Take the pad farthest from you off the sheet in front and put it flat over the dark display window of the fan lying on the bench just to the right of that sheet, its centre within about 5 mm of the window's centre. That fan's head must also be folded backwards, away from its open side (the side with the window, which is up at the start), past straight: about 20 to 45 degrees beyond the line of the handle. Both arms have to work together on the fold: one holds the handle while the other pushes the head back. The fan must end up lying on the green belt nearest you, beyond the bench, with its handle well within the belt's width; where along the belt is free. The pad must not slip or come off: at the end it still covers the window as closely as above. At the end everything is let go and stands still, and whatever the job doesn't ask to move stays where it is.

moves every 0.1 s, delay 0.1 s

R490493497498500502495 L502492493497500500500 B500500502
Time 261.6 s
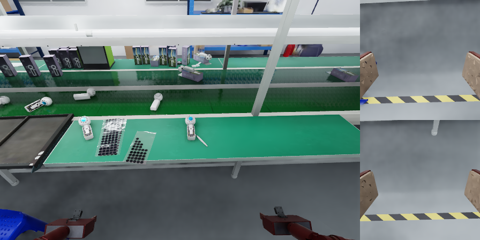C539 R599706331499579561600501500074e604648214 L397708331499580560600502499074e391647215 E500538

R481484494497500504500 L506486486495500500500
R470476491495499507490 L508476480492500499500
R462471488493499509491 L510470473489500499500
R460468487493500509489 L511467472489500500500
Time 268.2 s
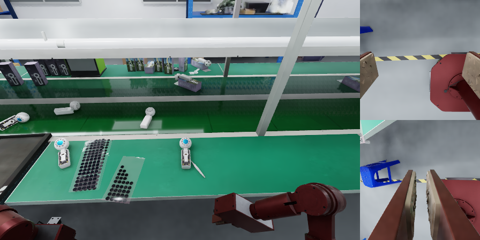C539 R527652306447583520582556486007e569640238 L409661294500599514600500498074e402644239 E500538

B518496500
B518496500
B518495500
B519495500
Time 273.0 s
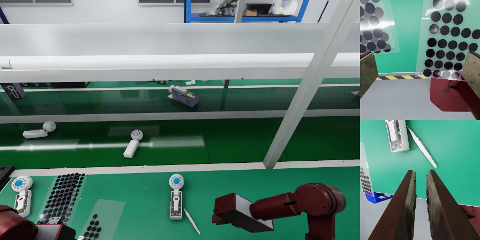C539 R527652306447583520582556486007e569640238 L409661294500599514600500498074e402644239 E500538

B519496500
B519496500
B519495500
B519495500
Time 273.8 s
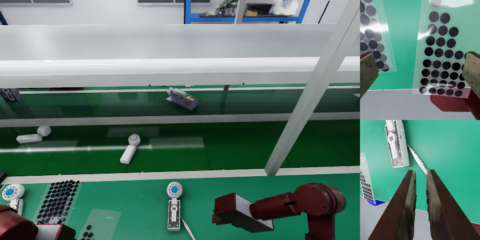C539 R527652306447583520582556486007e569640238 L409661294500599514600500498074e402644239 E500538

B518496500
B518496500
B519496500
B519495500
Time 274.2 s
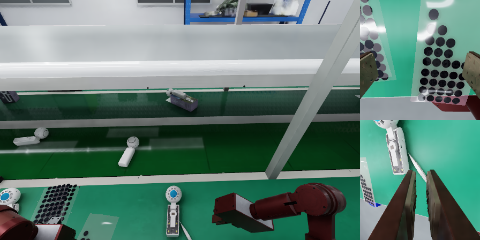C539 R527652306447583520582556486007e569640238 L409661294500599514600500498074e402644239 E500538

B519495500
B519495500
B519496500
B519496500
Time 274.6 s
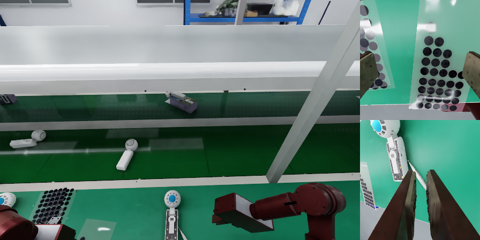C539 R527652306447583520582556486007e569640238 L409661294500599514600500498074e402644239 E500538

B519496500
B519496500
B519496500
B518496500
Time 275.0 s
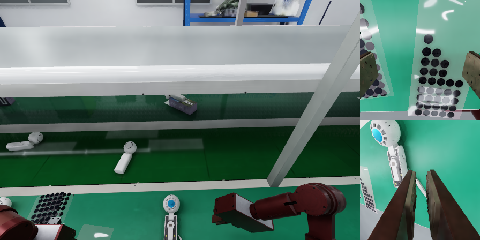C539 R527652306447583520582556486007e569640238 L409661294500599514600500498074e402644239 E500538

B518496500
B518495500
B519495500
B519495500
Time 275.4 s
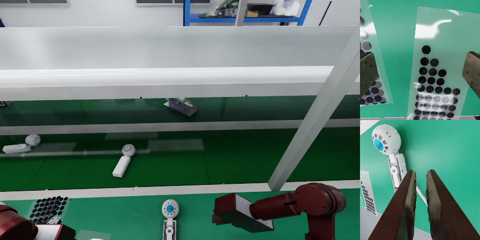C539 R527652306447583520582556486007e569640238 L409661294500599514600500498074e402644239 E500538

B519496500
B519496500
B519496500
B519496500
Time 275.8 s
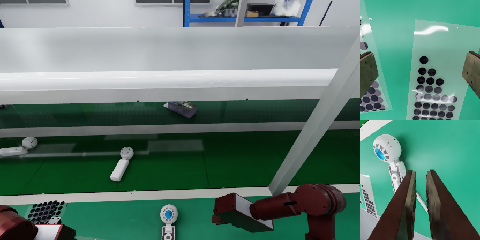C539 R527652306447583520582556486007e569640238 L409661294500599514600500498074e402644239 E500538

B519496500
B519496500
B514496500
B509497500
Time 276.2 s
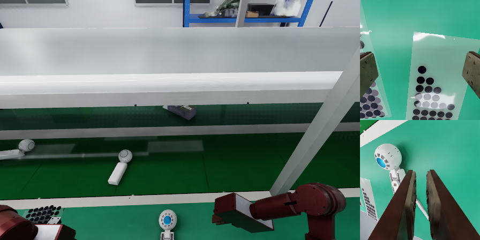C539 R527652306447583520582556486007e569640238 L409661294500599514600500498074e402644239 E500538

hold
hold
hold
hold
E500610
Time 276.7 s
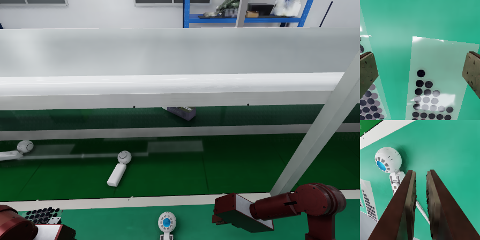C539 R527652306447583520582556486007e569640238 L409661294500599514600500498074e402644239 E500543

E500610
E500564
E500515
hold
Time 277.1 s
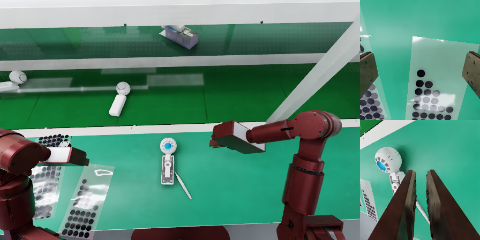C561 R527644302447583520582556486007e569632235 L409652290500599514600500498074e402636236 E500560

hold
L500506495498500500491
L500513491497500500491
L500520487496500500483
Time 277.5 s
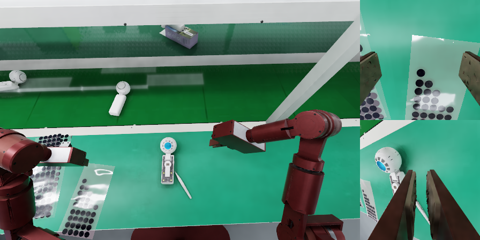C561 R527644302447583520582556486007e569632235 L409654289500599512600500498066e402636233 E500560

L501525484494500500484
L501527482494500501480
L500527482494500501484
L500522485495500500487
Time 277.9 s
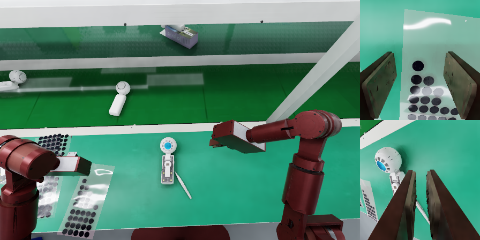C561 R527644302447583520582556486007e569632235 L410667281500600503600500498034e401638225 E500560

L501516489496500500490
L500508494
L500502499
hold
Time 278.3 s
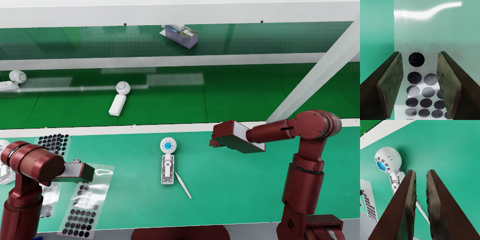C561 R527644302447583520582556486007e569632235 L410670279499600500600501498028e401639222 E500560

hold
L499501500
L499502500
L499502499
L499502499
L499502500
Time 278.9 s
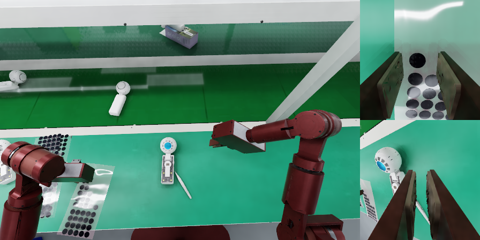C561 R527644302447583520582556486007e569632235 L409671279499600500600501498028e401639221 E500560

L498502500
L498502499
L499502500
L500503500
